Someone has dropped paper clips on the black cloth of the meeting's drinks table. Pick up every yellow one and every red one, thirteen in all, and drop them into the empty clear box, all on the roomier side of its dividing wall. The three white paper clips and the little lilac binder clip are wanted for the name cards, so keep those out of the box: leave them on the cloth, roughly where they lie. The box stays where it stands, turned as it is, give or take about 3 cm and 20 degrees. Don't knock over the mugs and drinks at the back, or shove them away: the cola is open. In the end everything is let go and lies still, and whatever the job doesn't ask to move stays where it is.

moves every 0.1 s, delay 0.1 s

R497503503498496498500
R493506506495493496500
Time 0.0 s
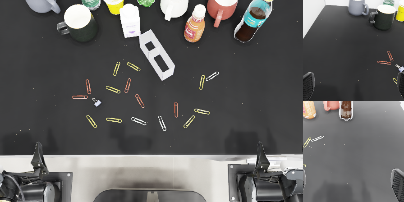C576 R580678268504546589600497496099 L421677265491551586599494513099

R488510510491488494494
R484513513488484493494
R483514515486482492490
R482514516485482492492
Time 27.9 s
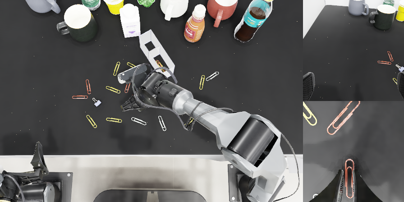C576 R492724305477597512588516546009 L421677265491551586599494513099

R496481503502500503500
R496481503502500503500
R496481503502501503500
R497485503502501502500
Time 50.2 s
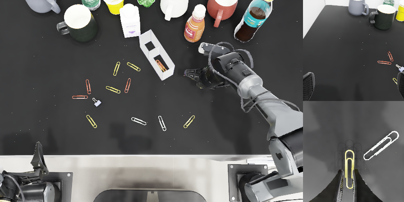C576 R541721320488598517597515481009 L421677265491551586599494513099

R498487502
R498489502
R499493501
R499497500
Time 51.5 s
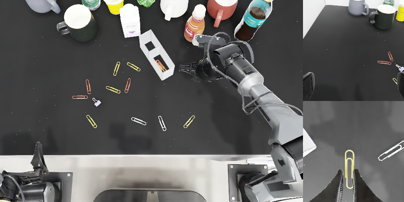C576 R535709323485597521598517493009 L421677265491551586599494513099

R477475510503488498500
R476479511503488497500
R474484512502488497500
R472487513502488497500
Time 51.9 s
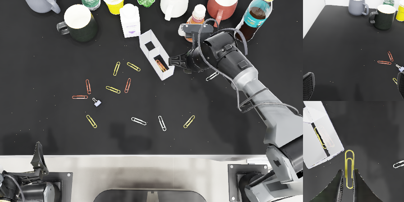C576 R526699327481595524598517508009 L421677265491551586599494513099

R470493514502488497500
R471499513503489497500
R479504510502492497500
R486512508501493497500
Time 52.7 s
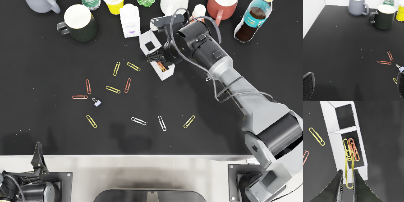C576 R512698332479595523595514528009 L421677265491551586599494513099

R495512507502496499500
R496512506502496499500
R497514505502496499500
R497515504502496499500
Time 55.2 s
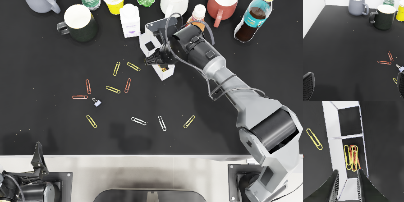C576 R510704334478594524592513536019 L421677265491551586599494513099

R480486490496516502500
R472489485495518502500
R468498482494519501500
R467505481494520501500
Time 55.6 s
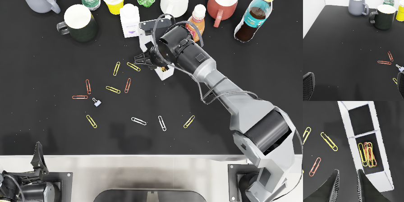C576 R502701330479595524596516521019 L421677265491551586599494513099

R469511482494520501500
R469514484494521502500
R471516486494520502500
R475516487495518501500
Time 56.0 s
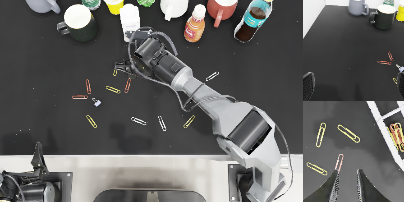C576 R490705323483596522598518499019 L421677265491551586599494513099

R483512490496514500500
R489512494496512500500
R493511497497510499500
R495511499497509499500
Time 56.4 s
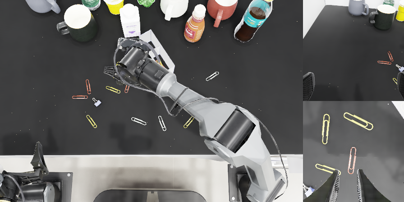C576 R484711320485597520597518483019 L421677265491551586599494513099

R496509498497508499500
R498505499498506499500
R500503499499504499500
R501504500
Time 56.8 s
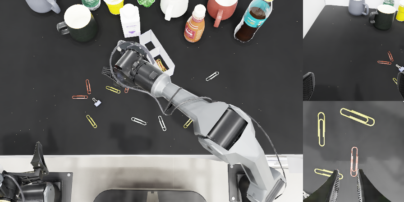C576 R482715319487598518595517475019 L421677265491551586599494513099

R501505500499502499500
R502508501
R502508501499502499500
R501506501
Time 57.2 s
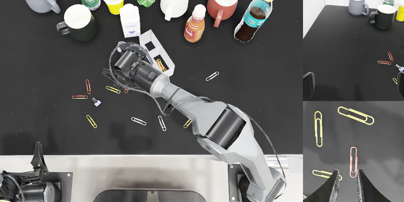C576 R482717319488598517595516474019 L421677265491551586599494513099

R502503501
R502501501
hold
hold
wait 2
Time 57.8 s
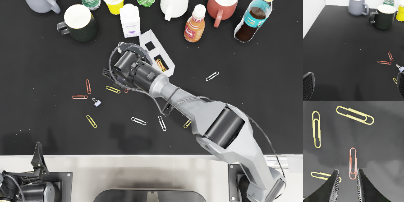C576 R482718319489598517595516473019 L421677265491551586599494513099

hold
R501509501
R501517501
R500520501
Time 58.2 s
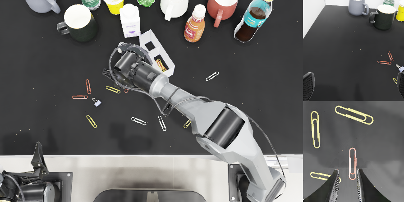C576 R482719319489598517595516472019 L421677265491551586599494513099

R499519501
R499515501
R499514502
R499509502501501500495
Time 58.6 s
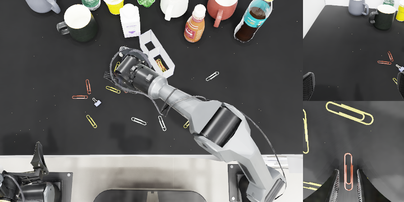C576 R482725318489598517595515472019 L421677265491551586599494513099

R500508501500500500495
R501508500
R501508500
R501508499
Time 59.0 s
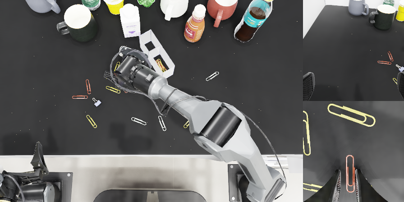C576 R482725319488598518594516472015 L421677265491551586599494513099

R501508499
R501508499500500499492
R501508499499500499492
R501501500500498499500
R502495500500496499500
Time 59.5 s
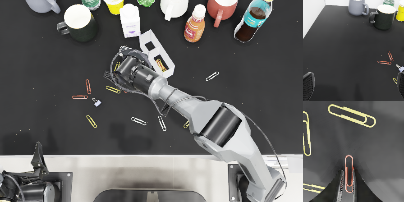C576 R482725319488598518594517472009 L421677265491551586599494513099

R506485501501491499500
R509474503502487499500
R509476503501490499500
R506479502501495500500
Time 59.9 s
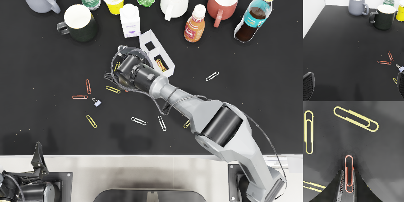C576 R483724320487598518597516480009 L421677265491551586599494513099

R502483500
R500485500
R500485500
R500486500
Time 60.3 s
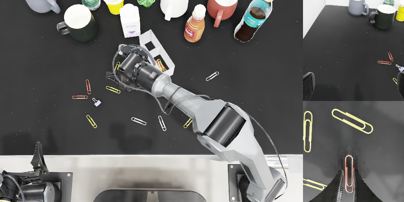C576 R484722320488598518598515484009 L421677265491551586599494513099

R499488501
R499492501
R499495501
R500498501
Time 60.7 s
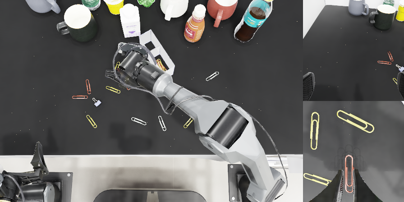C576 R484719320487597518597516484009 L421677265491551586599494513099

hold
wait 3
R502492501501495500500
R504484501502491500500
R511474505503486501500
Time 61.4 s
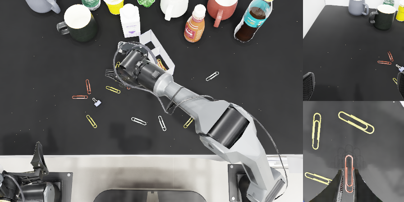C576 R484718320486597518598516487009 L421677265491551586599494513099

R517468509504484501500
R523467513504483501500
R526470514504483501500
R528474515505482501500
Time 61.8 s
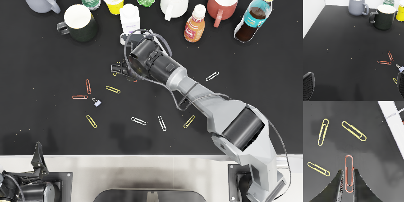C576 R490707324481596519598518505009 L421677265491551586599494513099

R529476515505482501500
R531482515505482500500
R530489513504484499500
R523495509502488499500
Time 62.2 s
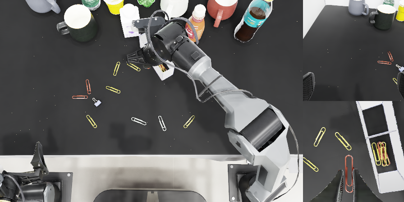C576 R499697331474594521595520525009 L421677265491551586599494513099

R519505506501489498500
R515511504500490498500
R513514504499490498500
R511512505499492499500
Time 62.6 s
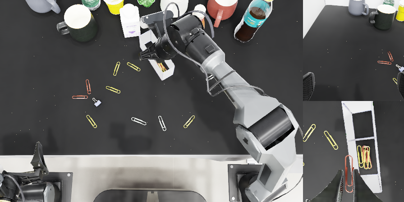C576 R505697333473594520591519536009 L421677265491551586599494513099

R507511504500494500500
R504513501499495499500
R501515500499495499500
R500515501500494500500
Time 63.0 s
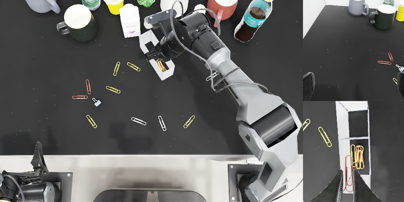C576 R509698334472594517588518544009 L421677265491551586599494513099

R500517502500494500500
R500518502500495500500
R500515502500497500500
R499513501
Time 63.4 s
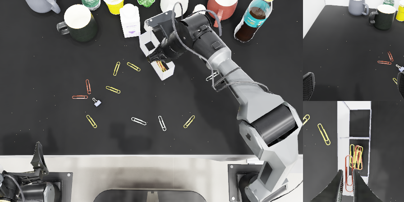C576 R509701334470594516585518549009 L421677265491551586599494513099

R499511501
R499510501
R499509501
R499509501
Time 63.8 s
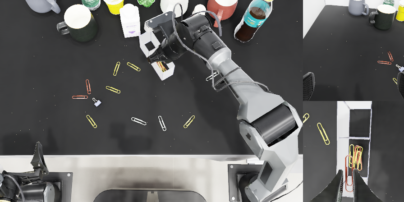C576 R509701334470594516585518550009 L421677265491551586599494513099

R499508501
R499505501
R499502500
R500500500
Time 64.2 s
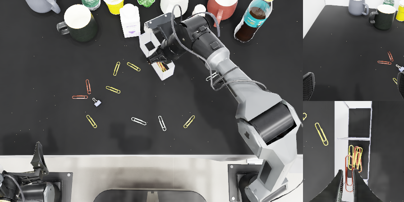C576 R509704335470594515585518550009 L421677265491551586599494513099

hold
hold
R500500500500500500512 L504504503498502495500
R500500500500500500512 L509508506496505491500
R506497496501502499507 L515515510491507487490
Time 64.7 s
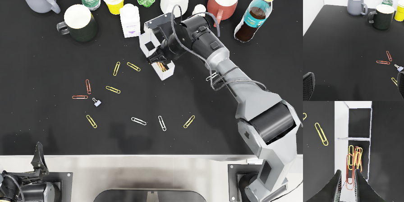C576 R509704335470594515585519550016 L421677265494551586599492511099

R512494491501504499500 L518519513486508486490
R522489485502507498500 L519520515483506488486
R529484483504508498500 L520520515481504489490
R533484482505509498530 L520520515480501492486
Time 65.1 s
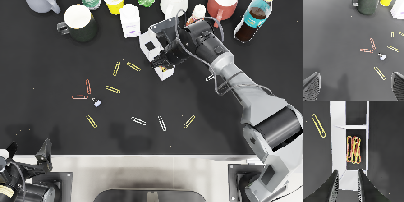C576 R513703330472595516587518546020 L428683268511564576598478504082

R535485482505509498530 L520520515479499494490
R535487481505509498540 L519519515480497496485
R535489480505508498533 L521517515481495496489
R535490480505508498537 L523516515482492498486
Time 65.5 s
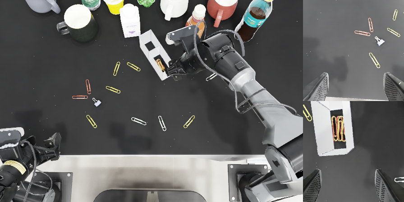C576 R524699324476595522591514539068 L434691272515580557596474511062

R534490480505508498523 L520515517484491500490
R534491480505509498509 L519515518486489501486
R535491480505509498500 L519515517487489502490
R535492480505509498500 L520516516488488502485
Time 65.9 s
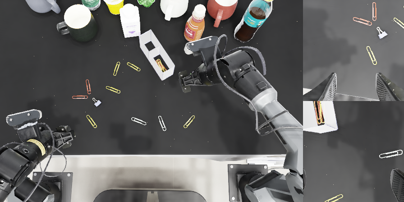C576 R535697316480594527594511531098 L441697277511591541594478525043

R535492480504508498500 L520516517490488503489
R535493480504508497500 L520517517492487503486
R536493479504508497500 L520517517493486503490
R536494478504509497500 L520518517494486503495
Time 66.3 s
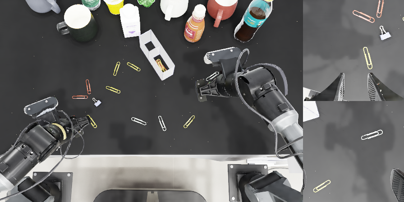C576 R547695310484593533597509523098 L447703282502596529591486540024

R536494478504509497500 L520519516495486504500
R536494477503509497500 L517519514496486504500
R537495476503508497500 L514520512496486504500
R536495475502508497500 L508518508496490504500
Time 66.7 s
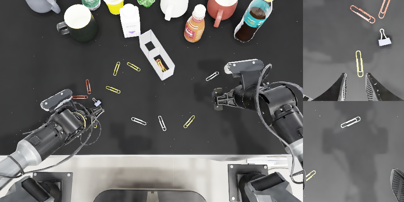C576 R558693303489592539599506513098 L453710286494597521584493555021

R533496476502507497500 L504515505497494504500
R525497482501505497500 L501510503498497503500
R521497485501504497500 L501505502
R519497486501503497500 L501501502
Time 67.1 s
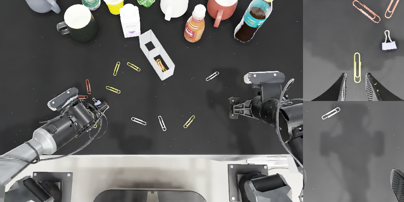C576 R568692297493590542600505505098 L455715287489598517579499561021

R518498487500503497500 L501500502
R515498488500503497500 L501499502
R511499490 L501499502
R510499491500502498500
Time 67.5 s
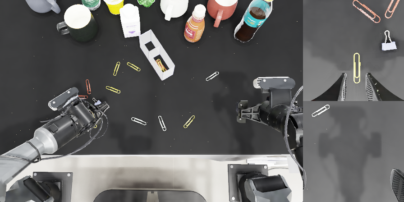C576 R572691294496590544600504501098 L455715287489598517579499561021

R510499492
R510498492500502498500
R510498491500503498500
R508499492
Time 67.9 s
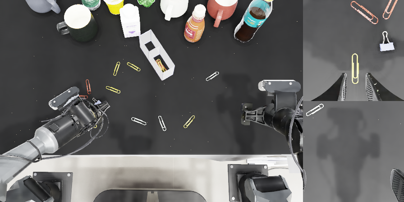C576 R575690293498589545600503499098 L455715288488598517579499561021

R506500493
R504500495
R502500496
R502500496
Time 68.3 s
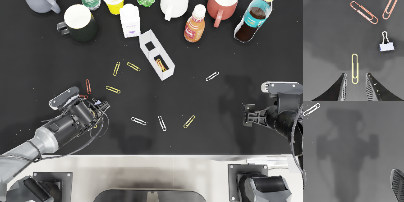C576 R576690292499589545600502497098 L455715288488598517579499561021

R502500496
R502500497
R501500498
hold
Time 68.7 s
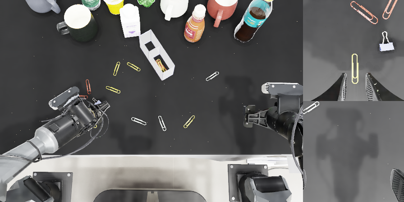C576 R577690291500589545600502497098 L455715288488598517579499561021

hold
hold
hold
L499507500
L499514501
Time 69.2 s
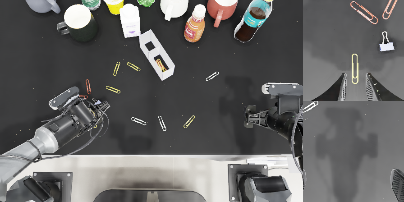C576 R577690291500590544600501497098 L455715288488598517579499561021

L498520500
L497522499
L497521499
L497519499
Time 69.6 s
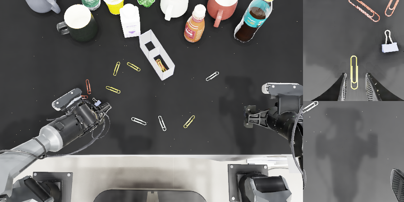C576 R577690291500590544600501497098 L456720288488598517580499560021

L497516499
L497514499
L497510499500499501493
L496507499499499501493
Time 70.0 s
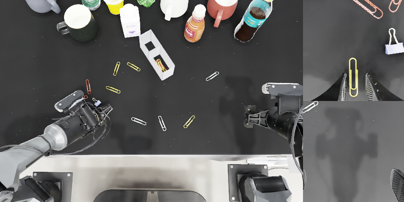C576 R577690291500590545600501497098 L456724288489598518580498560019

L495505498
L495505497
L496506497
L496506497
L496505497499500501492
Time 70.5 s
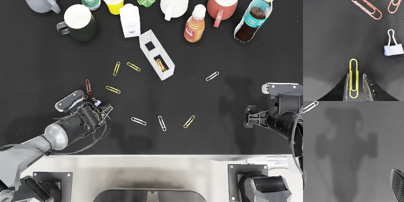C576 R577690291500590545600501497098 L456725289489598518580498560015

L496505497499500501492
L498499498
L500493499500500499500
L505484504501501498500
L512475509502501497500
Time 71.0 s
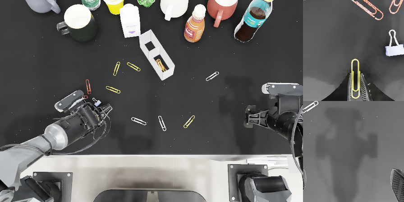C576 R577690291500590545600501497098 L456724289488598518580499560009

L511477508502501497500
L507484504501500497500
L503490500
L502492500
